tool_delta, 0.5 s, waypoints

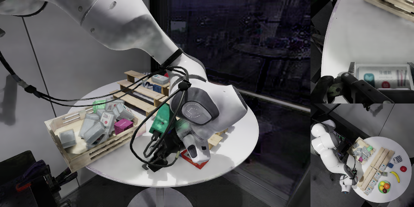R -29 440 420, -66 73 17, 27 1 96, 76. Camera 453, -1 49 87, 100 1 0

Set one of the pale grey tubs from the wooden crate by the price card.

R499501501500501500465
